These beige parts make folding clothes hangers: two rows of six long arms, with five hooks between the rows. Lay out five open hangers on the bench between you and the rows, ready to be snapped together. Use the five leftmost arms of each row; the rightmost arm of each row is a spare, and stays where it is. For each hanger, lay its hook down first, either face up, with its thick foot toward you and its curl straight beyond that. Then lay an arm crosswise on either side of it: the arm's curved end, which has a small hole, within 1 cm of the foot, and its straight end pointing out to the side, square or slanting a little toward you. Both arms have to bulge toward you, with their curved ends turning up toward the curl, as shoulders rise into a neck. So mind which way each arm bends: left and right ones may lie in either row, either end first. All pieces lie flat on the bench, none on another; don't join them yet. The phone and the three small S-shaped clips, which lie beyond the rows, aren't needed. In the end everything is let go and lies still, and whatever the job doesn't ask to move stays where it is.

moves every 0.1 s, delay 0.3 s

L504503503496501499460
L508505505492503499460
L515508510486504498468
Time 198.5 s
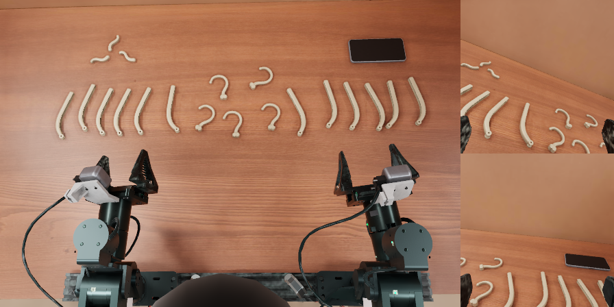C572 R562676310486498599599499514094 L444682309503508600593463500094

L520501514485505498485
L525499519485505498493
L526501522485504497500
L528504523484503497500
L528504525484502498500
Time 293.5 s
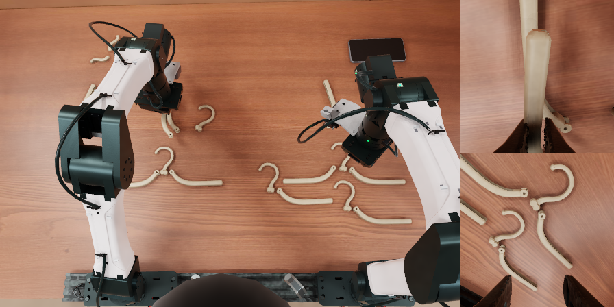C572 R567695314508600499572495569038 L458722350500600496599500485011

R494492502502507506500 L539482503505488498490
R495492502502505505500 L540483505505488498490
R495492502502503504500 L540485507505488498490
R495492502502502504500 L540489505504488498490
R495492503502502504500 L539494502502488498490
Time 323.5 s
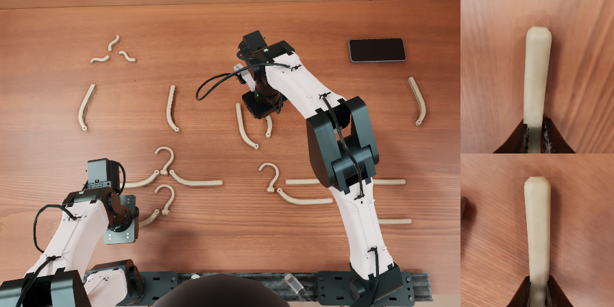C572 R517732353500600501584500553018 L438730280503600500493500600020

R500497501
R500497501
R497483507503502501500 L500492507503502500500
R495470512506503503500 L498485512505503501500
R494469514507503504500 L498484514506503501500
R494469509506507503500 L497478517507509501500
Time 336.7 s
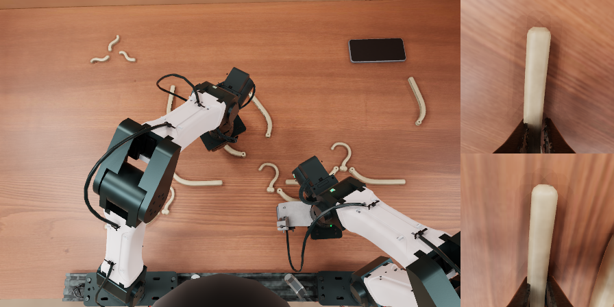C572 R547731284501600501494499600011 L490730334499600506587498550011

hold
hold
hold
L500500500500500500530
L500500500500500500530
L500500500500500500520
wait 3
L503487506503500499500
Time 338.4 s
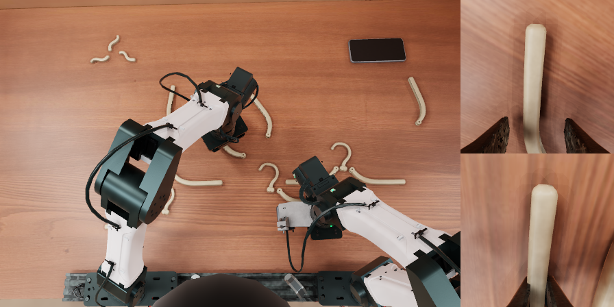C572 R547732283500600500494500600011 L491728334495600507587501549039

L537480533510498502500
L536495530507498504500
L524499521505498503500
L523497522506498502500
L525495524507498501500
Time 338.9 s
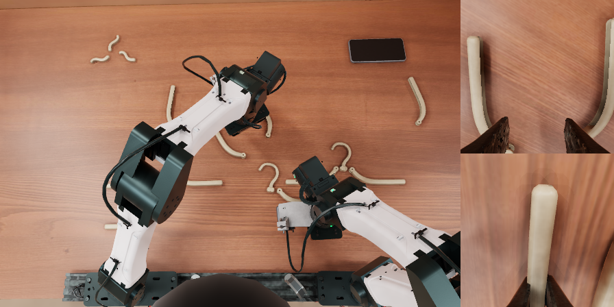C572 R547732283500600500494500600011 L504719343492598517588499548039

L521494521507498500500
L518499516506499502500
L516501515506498502500
L514499515506499501500
L510501510505499502500
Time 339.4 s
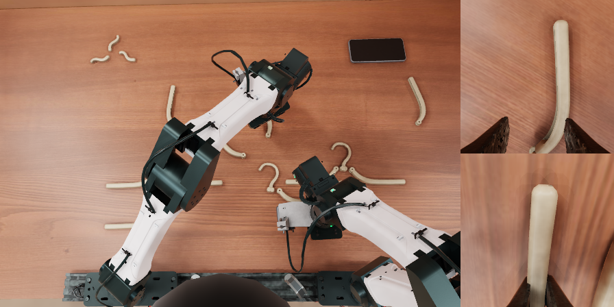C572 R547732283500600500494500600011 L513722349488597521587500549039

L508501510505499502500
L506500509505499502500
L503500506504499501500
L502497506503499500500
L501494505
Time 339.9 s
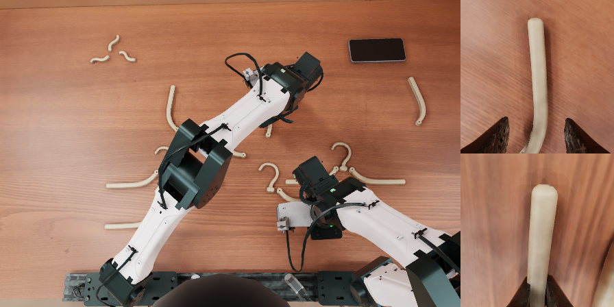C572 R547732283500600500494500600011 L517727351485596525587501549039

L501495505
L501495505
L501495504
L501495504
L502498504
L502501504
L502505503
L501507502
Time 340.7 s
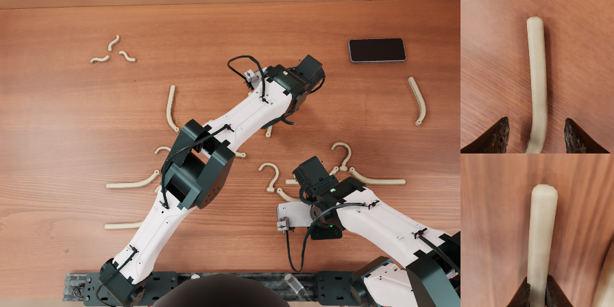C572 R547732283500600500494500600011 L517727352484595526587501550039

L500509501
L498509499
L497510498
L497508497
L496508496
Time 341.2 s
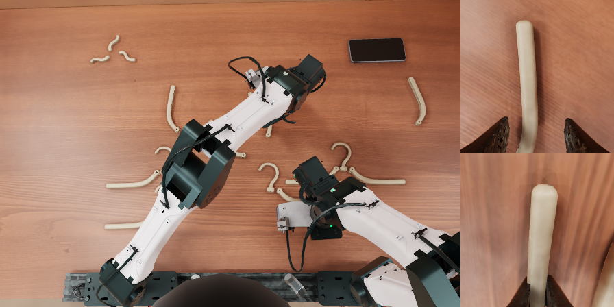C572 R547732283500600500494500600011 L518728353485595528587498550039

L496508496
L496507496
L496507496
L496506497
L497504498
L499502499
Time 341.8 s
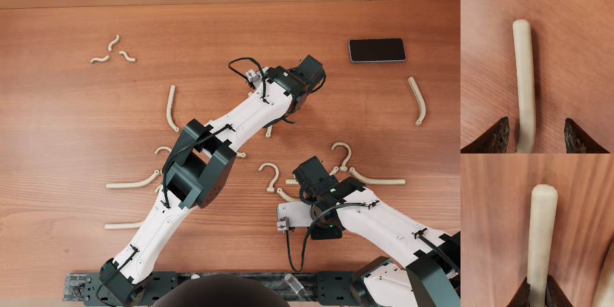C572 R547732283500600500494500600011 L518729353485595528587499550039

hold
hold
hold
L500500500500500500461
L500500500500500500461
L500500500500500500486
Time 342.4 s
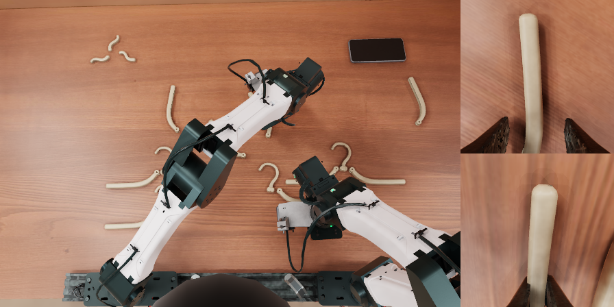C572 R547732283500600500494500600011 L518730353484595527587500550039

L500499500500500500490
L500499500500500500490
L500500500500500500490
L504482505502502498490
L508465510504504496490
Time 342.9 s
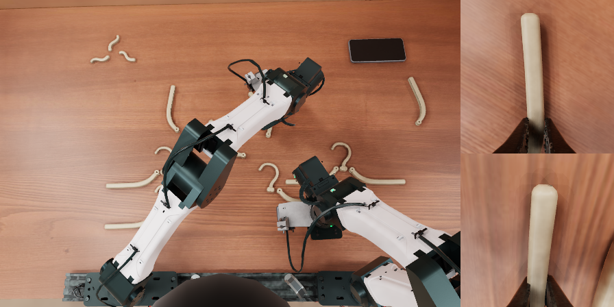C572 R547732283500600500494500600011 L518730353484595527587500550011

L508458509502510496490
L508452509501516496490
L504453501498522497490
L502449497497525497490
L496450489497527496490
L489456481496528497490
L484467473495528497490
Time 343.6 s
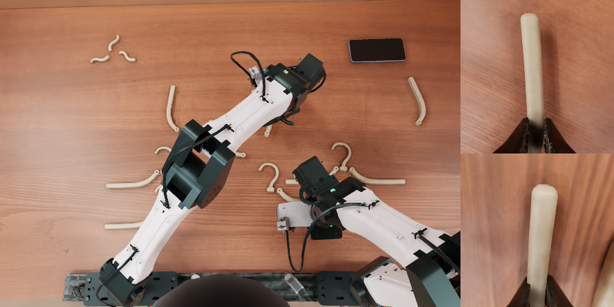C572 R547732283500600500494500600011 L518725351486596524594505534011

L483474470494529497490
L483478468495529497490
L484478469496529496490
L485478470497529495490
L486478471497529494490
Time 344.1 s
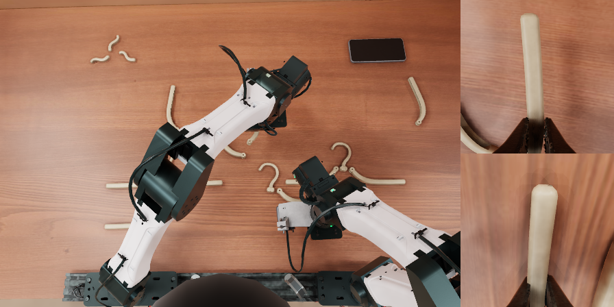C572 R547732283500600500494500600011 L511719341491598518599508506011

L486479471498529493490
L486480470498530493490
L486482470499530493490
L487483470499530492490
L487484470500530492490
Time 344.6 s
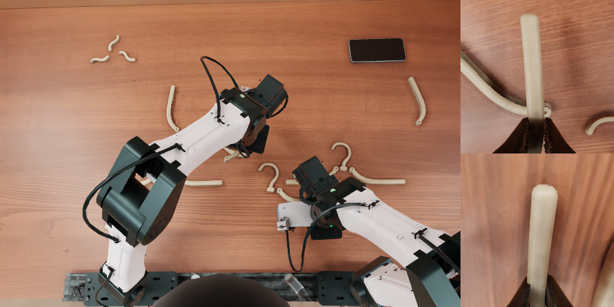C572 R547732283500600500494500600011 L501718325497599511595506469011

L488485470500530491490
L488486470501530491490
L488488470501530491490
L488489470502530491490
L489490470502530490490
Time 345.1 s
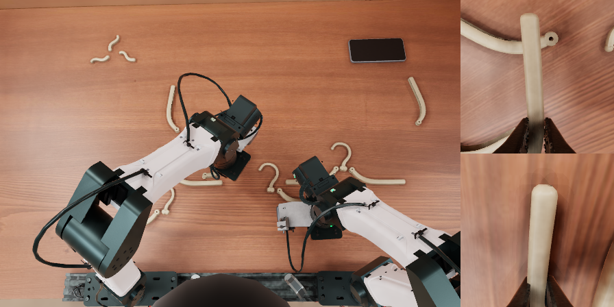C572 R547732283500600500494500600011 L492718312504600506579500439011

L489491470503530489490
L489491470503530489490
L489493470504530489490
L491495471505530488490
L492498473505530488490
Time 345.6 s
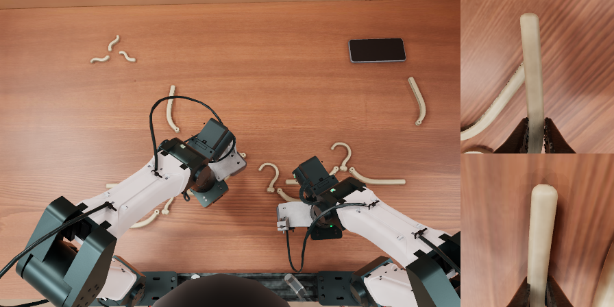C572 R547732283500600500494500600011 L484719298512599502555495417011

L493500474505530488490
L496503478506530488490
L498505481507530488490
L503501488506523489490
L504501491505521490490
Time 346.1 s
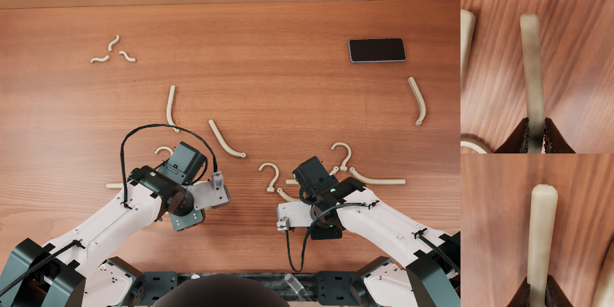C572 R547732283500600500494500600011 L477721287519598500528494404011

L505501494505519489490
L505500496504515491490
L507498497504512492490
L508497499503510492490
L507496499502507493490
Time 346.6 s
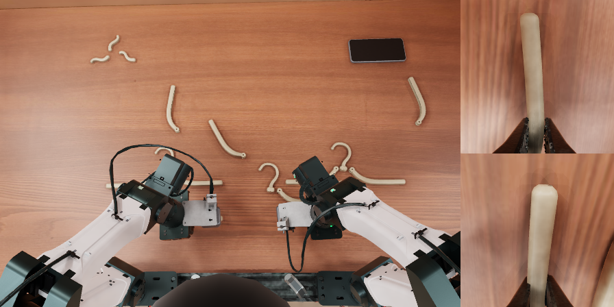C572 R547732283500600500494500600011 L474726281525597497502496400011

L507495499502505493490
L507495500501503494490
L507494500501502494490
L507494501501502494490
L507494501501502495490
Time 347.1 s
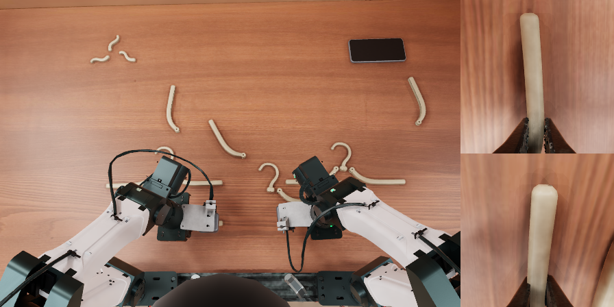C572 R547732283500600500494500600011 L474727281527596497495498400011

L506498501501502495490
L504501501501501497490
L502505500
L499507498
L498509498
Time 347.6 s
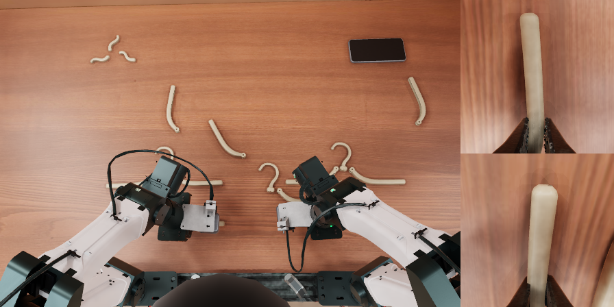C572 R547732283500600500494500600011 L475727281531595497494499400011

L498507497
L498506497
L499505498
L499504498
L499503498
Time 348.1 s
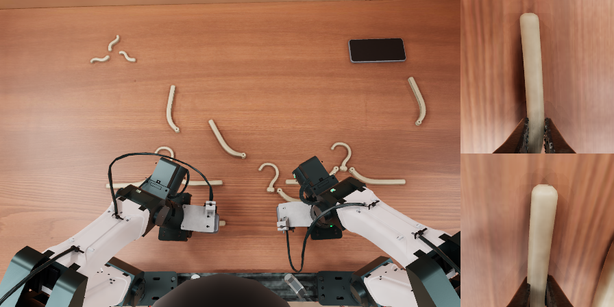C572 R547732283500600500494500600011 L476729282532595498493500400011

L499502498
L499502498
L499502498
L499501498
L500501499
hold
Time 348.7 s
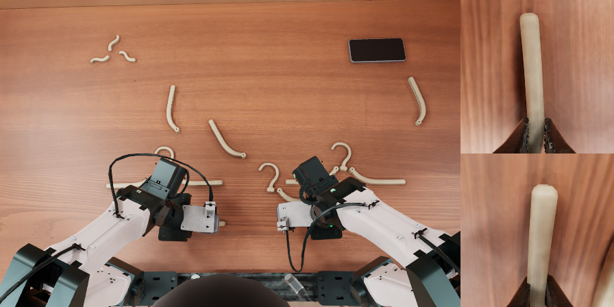C572 R547732283500600500494500600011 L475730282532595498493500400011

hold
hold
hold
R500500500500500499529 L500500500500500500529
R500500500501500500529 L500500500500500500529
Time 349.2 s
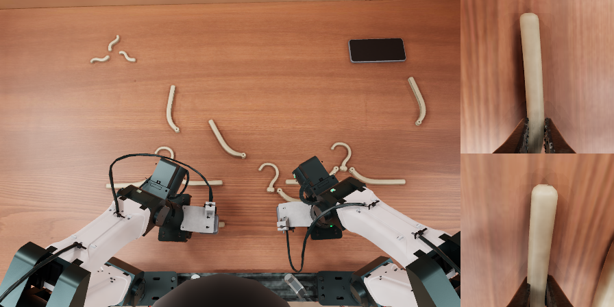C572 R547732283500600500494500600011 L475730281531595497493499400011

R500500500501500500520 L500500500501500499520
hold
hold
L500498501
R496491507503502501500 L503490507503499499500
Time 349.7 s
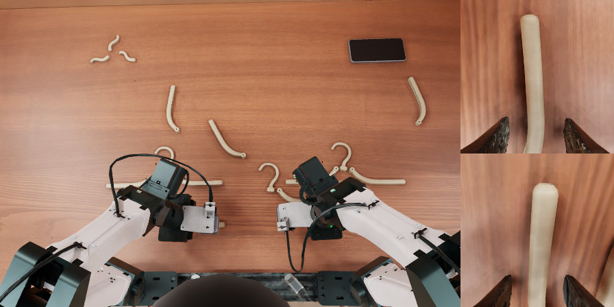C572 R547732283500600500494500600038 L475730281532595497493499400039

R493483512505503502500 L505482513505498499500
R493476513505506503500 L505475513504494500500
R492471513504509503500 L505470514503490502500
R489471514503513502500 L500468516502485503500
R486473516503515502500 L497468518501483504500
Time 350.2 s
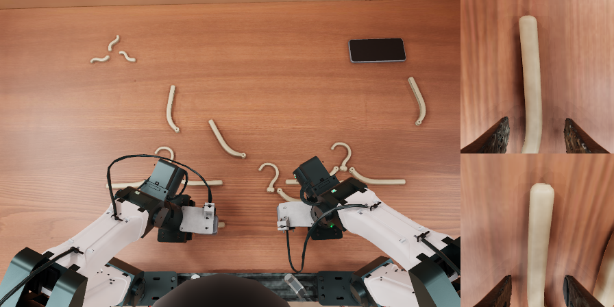C572 R546729284500600502496498600038 L475727281532595498494500400039

R479478521502516502500 L490469522501482505500
R474483524501516502500 L486470526501481506500
R470489527500517501500 L481471530501481506500
R468493527499517501500 L478473531501481507500
R467495528500518501500 L476476531500482507500
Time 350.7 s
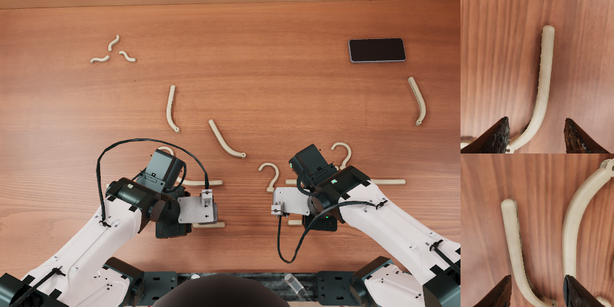C572 R541721290498600504512496599038 L473717284527596499512496401039

R466495528500518501500 L476478529499483507500
R466495529500518501500 L476478529500483507500
R465495530500518501500 L475478529500483507500
R466496529500517501500 L474478528500483508500
R466497529500517501500 L474478528499483508500
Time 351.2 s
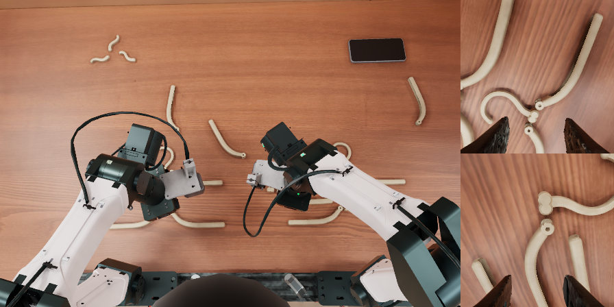C572 R528720301498600503531498595038 L464708294521598502534494406039

R466497528500517501500 L474477528499483508500
R465497528500517501500 L474477528500483508500
R465497528500517501500 L474478527500482508500
R465497528500517501500 L474478526500482508500
R466497528500517501500 L475480525499482508500
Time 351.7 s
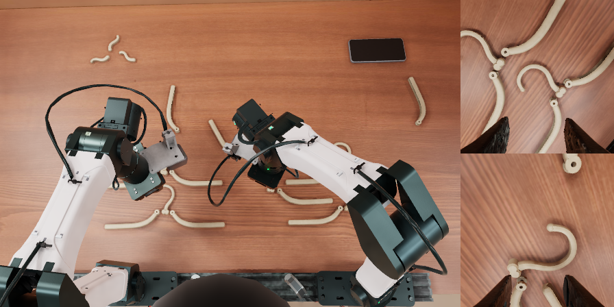C572 R515720312498600503549498587038 L455701303514599502553494416039

R466498528500517501500 L476481524499482508500
R466500528500517501500 L478484520499482508500
R466501527500517501500 L480487516498481508500
R468504525500517501500 L483490512498483507500
R470506523500517501500 L486492510498484507500
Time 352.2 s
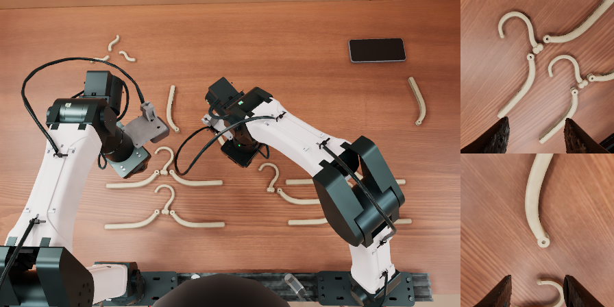C572 R504719322498600503564499577038 L447694310508600501568496427039

R475511519499517501500 L489495506498487506500
R479515515499517500500 L491496505499490506500
R485516509498515500500 L493497504500493505500
R488516505498514499500 L494496505500495504500
R492512502498510499500 L495496505500497504500
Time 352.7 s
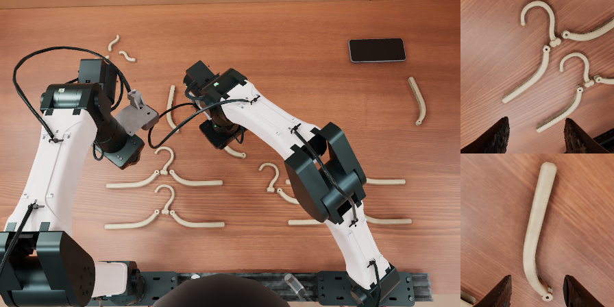C572 R492722333498600503580500560038 L444693312503600497580496440039

R494510500499507499500 L495496505500497503500
R495506499499504500500 L495495505501498503500
R496504499 L496496504501498503500
R496504499 L497498502
R496504499 L498499501
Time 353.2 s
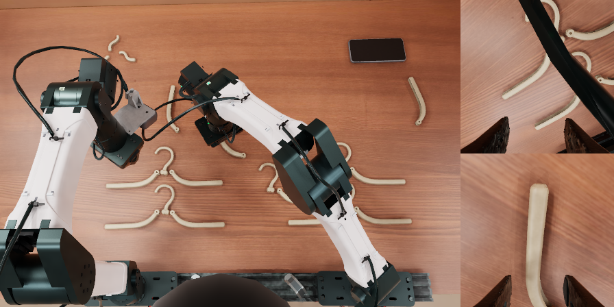C572 R490726334500600501586500550038 L443692313501600497582498443039

R496504499
R496504499
R496506500
R497507500
R499508500
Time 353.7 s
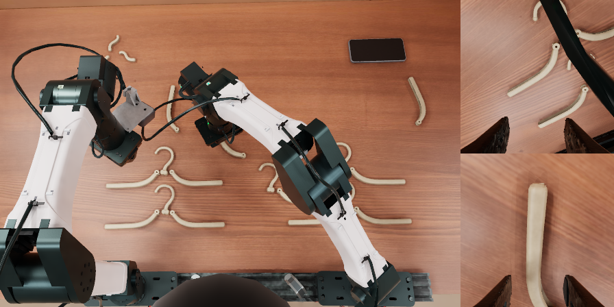C572 R490727334500600501587500549038 L442692313499600498583500444039

R499509501
R500511500
R501512498
R502511497
R503509496
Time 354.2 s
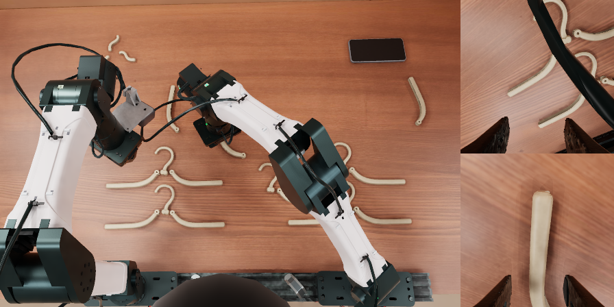C572 R489729335499600502587500549038 L442692313499600498583500444039

R504508496
R504508496
R503508496
R503507496
R503506497
R502504498
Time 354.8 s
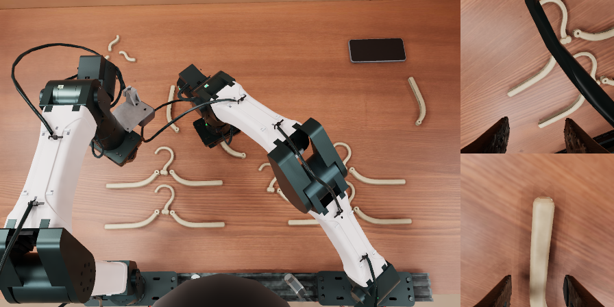C572 R489730335499600502587500549038 L442692313499600498583500444039

R501502499
hold
hold
hold
R500500500500500500462
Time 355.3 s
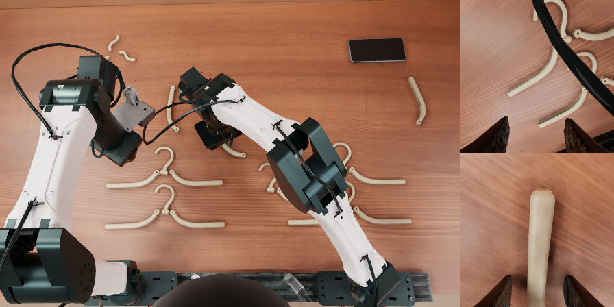C572 R490732334500600501587499549038 L442692313499600498583500444039

R500500500500500500462
R500500500500500500485
R500500500500500500490
R500500500500500500490
R500500500500500500490
R496484505503498502490
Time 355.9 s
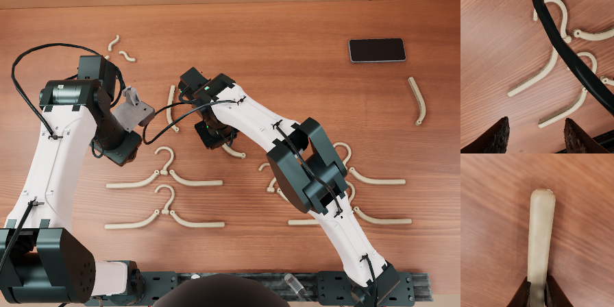C572 R490732334500600501587499549011 L442692313499600498583500444039

R491469510505497504490
R491462509506491504490
R491456508506485504490
R495456499505479503490
R497454495505476504490
R499456485505474504490
R505463474504473503490
R509474465503473502490
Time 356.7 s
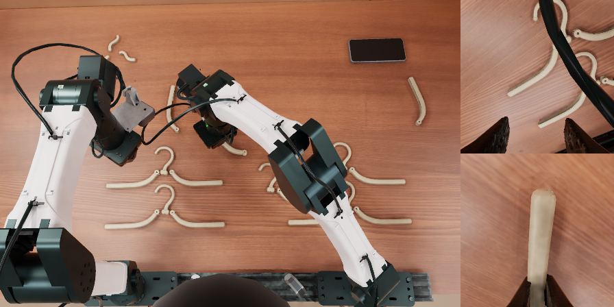C572 R489727333500600501579499562011 L442692313499600498583500444039

R509480463503473502490
R505481476503481502490
R504481477503481503490
R505483474504480503490
R508484466503476503490
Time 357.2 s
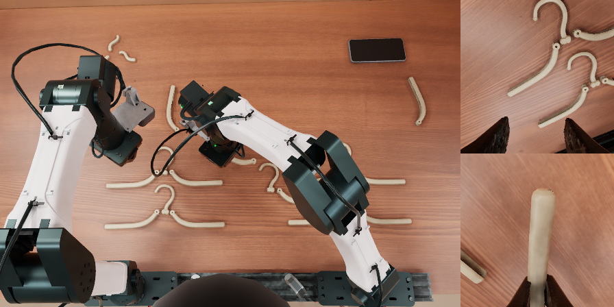C572 R494723320501600499558500581011 L442692313499600498583500444039

R506484465504475503490
R506487469504474503490
R506490471503474503490
R505496476503474503490
R504499480502475503490
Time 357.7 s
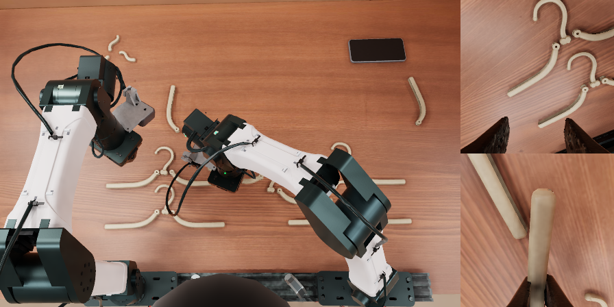C572 R498723304502600499533500594011 L442692313499600498583500444039

R501495488502481503490
R500495492502483502490
R498495494503484503490
R498494496502487503490
R498493499502490503490
